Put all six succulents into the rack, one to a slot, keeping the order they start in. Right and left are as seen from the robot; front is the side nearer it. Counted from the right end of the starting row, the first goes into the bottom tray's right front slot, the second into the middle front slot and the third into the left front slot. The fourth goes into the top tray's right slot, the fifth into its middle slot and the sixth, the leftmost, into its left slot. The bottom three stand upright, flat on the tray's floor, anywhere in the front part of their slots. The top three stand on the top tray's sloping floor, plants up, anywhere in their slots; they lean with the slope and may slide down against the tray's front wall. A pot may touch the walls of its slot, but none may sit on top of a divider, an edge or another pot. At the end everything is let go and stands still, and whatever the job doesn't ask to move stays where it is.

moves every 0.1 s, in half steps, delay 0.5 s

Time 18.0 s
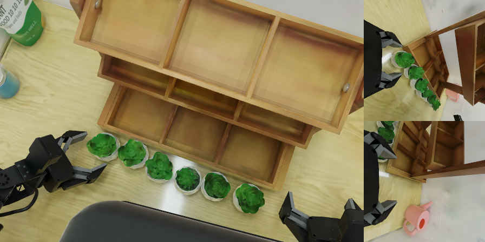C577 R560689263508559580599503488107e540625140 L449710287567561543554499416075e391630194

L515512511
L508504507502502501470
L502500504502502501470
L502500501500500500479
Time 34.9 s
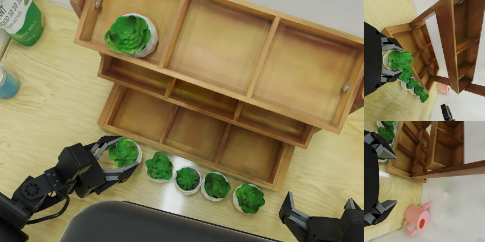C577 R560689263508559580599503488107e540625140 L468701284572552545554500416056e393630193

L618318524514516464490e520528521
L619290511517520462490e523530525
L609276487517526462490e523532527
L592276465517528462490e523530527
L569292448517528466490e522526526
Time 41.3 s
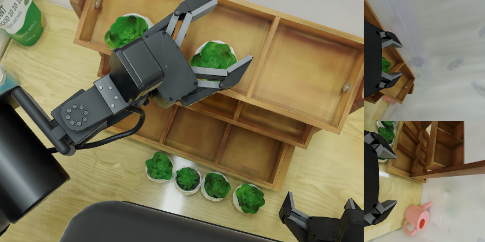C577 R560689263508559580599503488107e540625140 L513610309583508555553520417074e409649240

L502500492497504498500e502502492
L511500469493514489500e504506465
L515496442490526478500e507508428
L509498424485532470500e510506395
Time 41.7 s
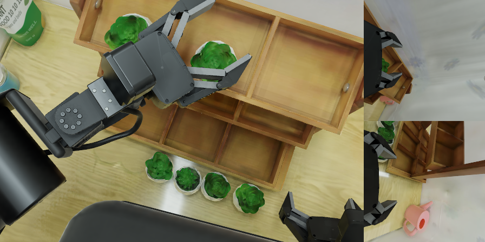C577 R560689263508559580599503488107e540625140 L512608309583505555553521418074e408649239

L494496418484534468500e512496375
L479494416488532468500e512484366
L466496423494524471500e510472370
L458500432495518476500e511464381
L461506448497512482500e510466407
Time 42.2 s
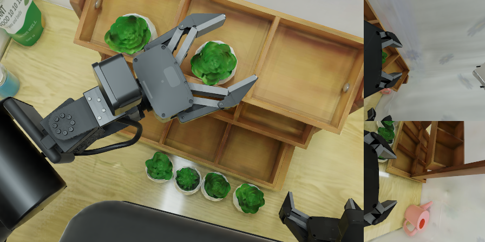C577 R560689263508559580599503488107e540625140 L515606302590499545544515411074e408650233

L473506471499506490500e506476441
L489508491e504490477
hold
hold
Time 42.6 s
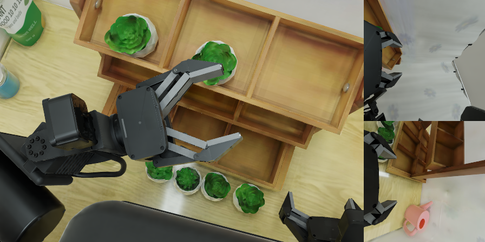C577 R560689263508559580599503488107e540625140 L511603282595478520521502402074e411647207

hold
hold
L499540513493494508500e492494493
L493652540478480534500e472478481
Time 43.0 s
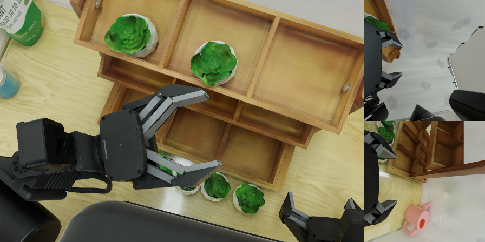C577 R560689263508559580599503488107e540625140 L507604276595472516517500401074e411642196

L468788548466468563500e446458469
L469708521476480546500e459470479
L434740490475482555500e454460476
L382808464477476577500e442448473
L409722457479488553500e457460482
L411660442483496541500e466466487
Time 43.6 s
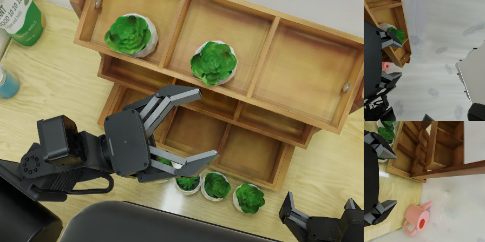C577 R560689263508559580599503488107e540625140 L505624282595489528528495404074e409640193

L418630455491496539500e473472491
L447582465491498523500e482482494
L487516490
hold
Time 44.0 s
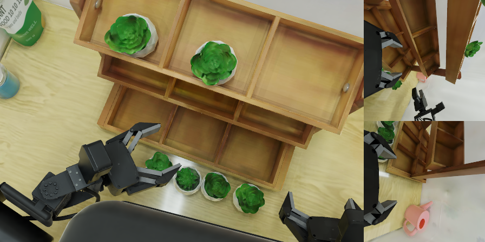C577 R560689263508559580599503488107e540625140 L489677281584535541545496411074e399632189

hold
hold
L503512502
L505524503502498501500
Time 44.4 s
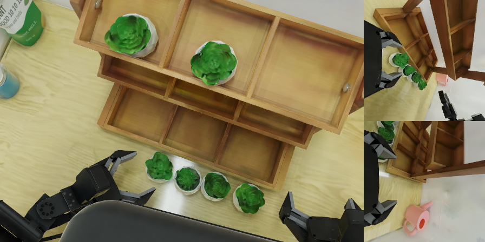C577 R560689263508559580599503488107e540625140 L477697274575553540548499412074e395628187

L510528503
L511524502
L510524506500498500500
L510526506
L513526505e501516519
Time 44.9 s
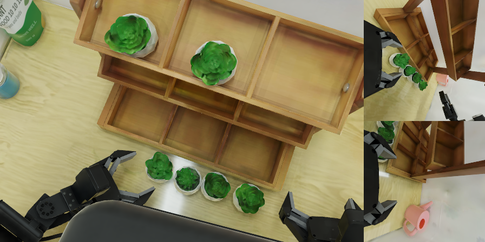C577 R560689263508559580599503488107e540625140 L477699274574553541548500412074e395628187

L513526505501498498500e499516522
L511524504
L513524505
L517522510
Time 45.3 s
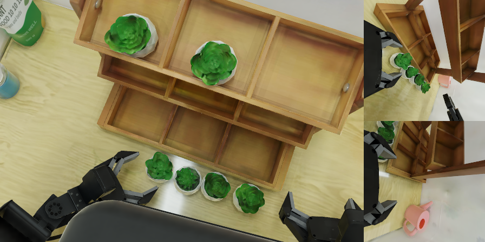C577 R560689263508559580599503488107e540625140 L478705275574553542549500413074e397631189

L522522510500498500500
L515514506
L517510507e500512521
L521512512e499514525
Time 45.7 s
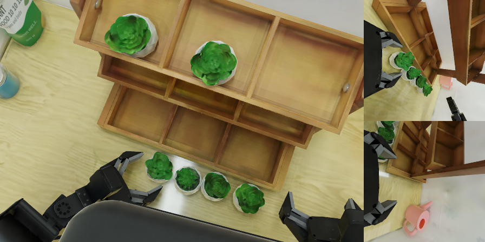C577 R560689263508559580599503488107e540625140 L480710276573553543550500414074e398634192

L518508508
L510502503500502500471
L504500500500500500471
L503500499500500500479
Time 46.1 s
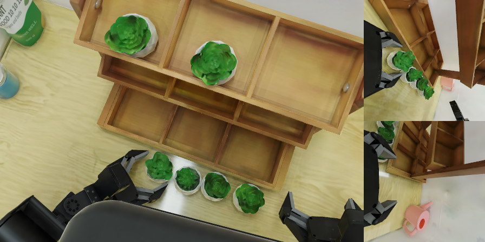C577 R560689263508559580599503488107e540625140 L482714277573553543551500414074e400636194

L501500498500500500488
L503500499500500500488
L503500499500500500488
L499488497
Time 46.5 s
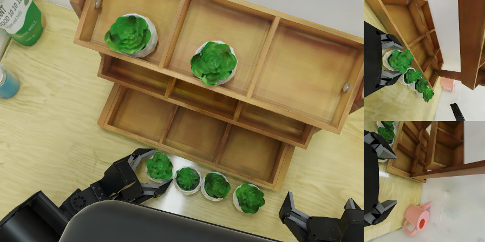C577 R560689263508559580599503488107e540625140 L485715279573553543551500414062e400638197

L498476496
L497468498
L496478502
L496478500
L494474499
L492468498e479484497
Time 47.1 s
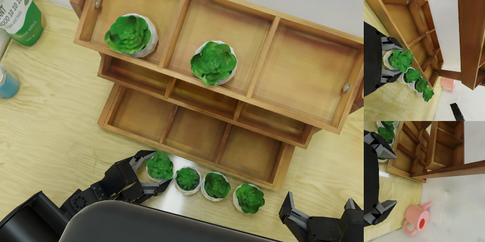C577 R560689263508559580599503488107e540625140 L485714278573553543551500414058e400638197

L492468498e479484497
L494474499
L494474499
L492472498
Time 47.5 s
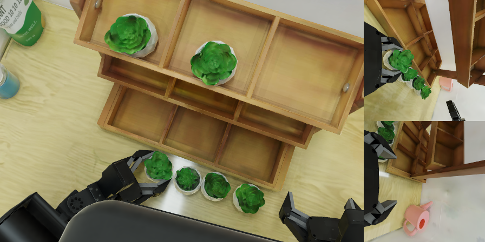C577 R560689263508559580599503488107e540625140 L484710278573553543551500414058e398636195

L492472498
L496484500
L497492501
L499496502
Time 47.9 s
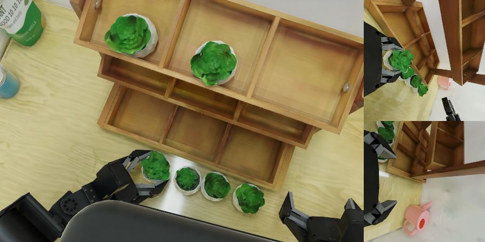C577 R560689263508559580599503488107e540625140 L483705277573553543551500414058e395633194

L499496502
L500496504
L500496504
L499496502
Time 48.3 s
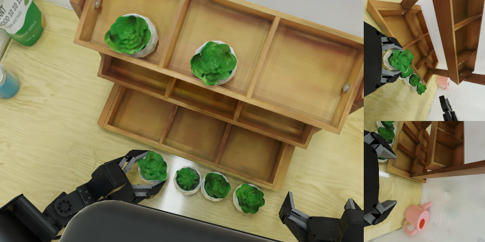C577 R560689263508559580599503488107e540625140 L482701276573553543551500414058e394631193

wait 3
L516482509500502496490e501506505
L553434528503506483490e508518518
L599366545507512472490e517534535
L630300543511522460490e525546549
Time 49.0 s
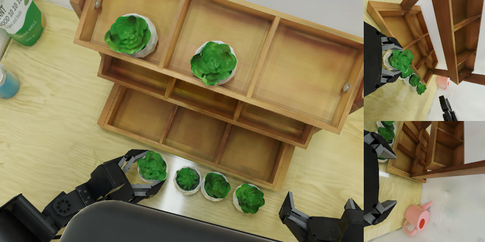C577 R560689263508559580599503488107e540625140 L482701276573553543551500414058e393631193

L639250520515530453490e531550562
L624228486518538453490e536550569
L598230446519544455490e537546572
L563266423519542463490e533538567
L535322419518536473490e525526556
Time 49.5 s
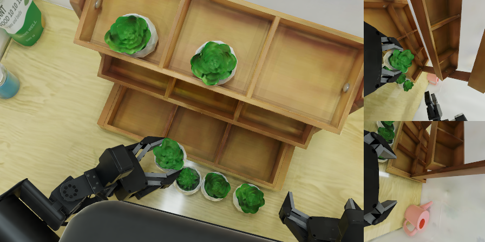C577 R560689263508559580599503488107e540625140 L495683281582542539545495411058e395635198

L515394442513522485490e518516536
L505454475507508492490e510508515
L503490495
hold
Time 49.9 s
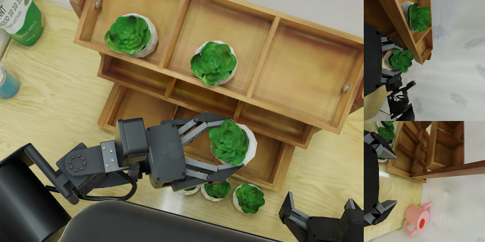C577 R560689263508559580599503488107e540625140 L517632275598511515516494402057e401644210

hold
hold
hold
hold
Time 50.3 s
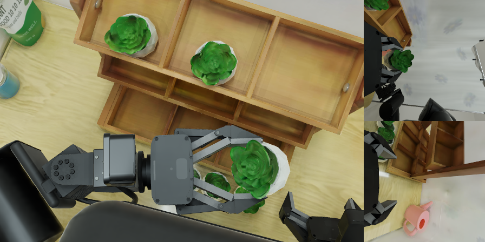C577 R560689263508559580599503488107e540625140 L520613265600501502502500400057e404647216

hold
L502500504e503502506
L510498515500496500490e507506520
L521498528502490501490e511510537
L529496538502486501490e517514554
L537496544503484502490e521514568
L541496549507482504490e525512581
L542496552509482508490e527506589
L541498553511480509490e528500595
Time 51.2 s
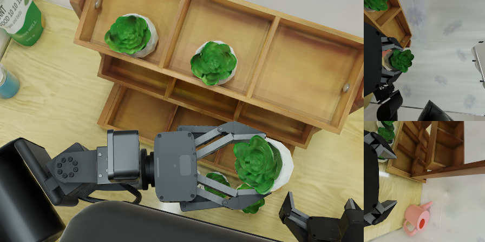C577 R560689263508559580599503488107e540625140 L522613267600500505505500400057e405648219

L538496554515478511490e528494595
L534500549515480513490e528488592
L528496548516480512490e525482586
L521494544517482510490e520480574
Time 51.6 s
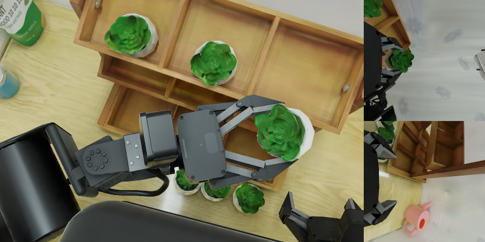C577 R560689263508559580599503488107e540625140 L529612277598502519519502402057e410650232

L513496538517486510490e515480562
L508496530514488508490e512482546
L505498519509492505490e508488530
L503500506e504494514
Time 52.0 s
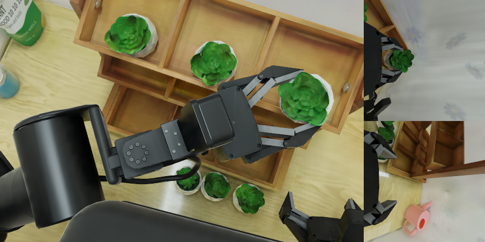C577 R560689263508559580599503488107e540625140 L535613287594507533532510406057e415649248

hold
L498502503
L498502503
L498502503
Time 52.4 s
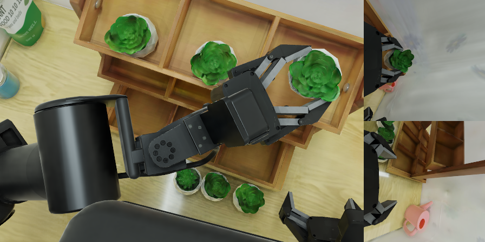C577 R560689263508559580599503488107e540625140 L539612295589509546543522412057e419646260

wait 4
L505510507497498505490
L512518511495498509490
L513512510496498507490
L515510511497498505490
L516514512496498507490
L516516509495498509490
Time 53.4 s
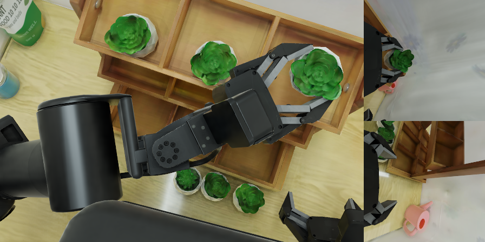C577 R560689263508559580599503488107e540625140 L539613296588510546543524413057e419645262

L516514509496498507490
L516514512496498507490e524492518
L516516512495498509490e520490521
L516514512495498509490
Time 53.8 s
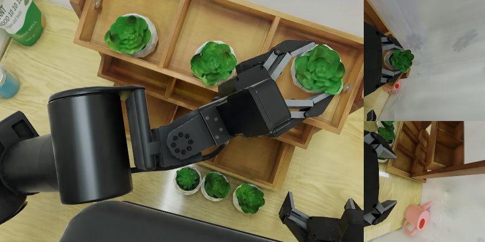C577 R560689263508559580599503488107e540625140 L541617298586517548543524413057e424645264

L519516511496498507490
L514510508
L506504501499500502519
L504500498499500502519e501494510
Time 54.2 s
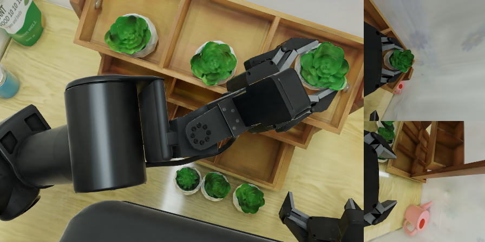C577 R560689263508559580599503488107e540625140 L544621301584525549543524413057e429645266

L504498498500500500514e499494509
hold
hold
L499502497
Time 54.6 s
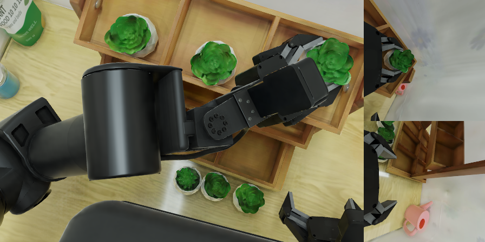C577 R560689263508559580599503488107e540625140 L546624303582529549544524413059e433644268

hold
L499490495502502497500
L496478491504504493500
L495470488504504489500
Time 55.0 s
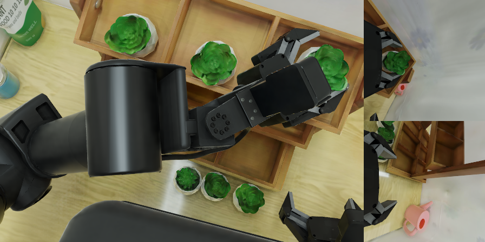C577 R560689263508559580599503488107e540625140 L547623303582529549544524413075e433643269

L495478493504502493500
L496482491504502493500
L497474489505502491500e480492511
L495472488505502491500e477490512
